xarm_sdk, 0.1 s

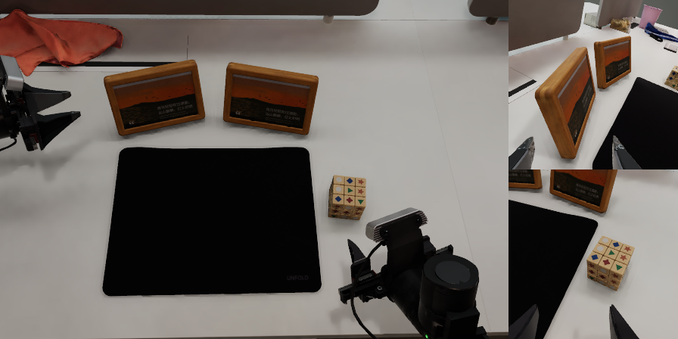R 296 -221 135, 83 30 -48, 34 -94 0, 51. L 550 263 130, 43 -89 -17, -86 -45 21, 56. Camera 3 -23 857, 50 -4 -87, -2 -100 3
right.set_servo_cartesian([296.0, -221.5, 134.5, 179.8, -61.6, 20.3])
right.set_gripper_position(489)
left.set_servo_cartesian([550.1, 263.0, 130.2, 128.0, -74.2, -11.4])
left.set_gripper_position(542)

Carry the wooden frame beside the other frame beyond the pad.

right.set_servo_cartesian([296.0, -221.4, 134.5, 179.8, -61.7, 20.4])
right.set_gripper_position(488)
left.set_servo_cartesian([530.3, 274.0, 148.1, 145.7, -76.9, -22.6])
left.set_gripper_position(545)
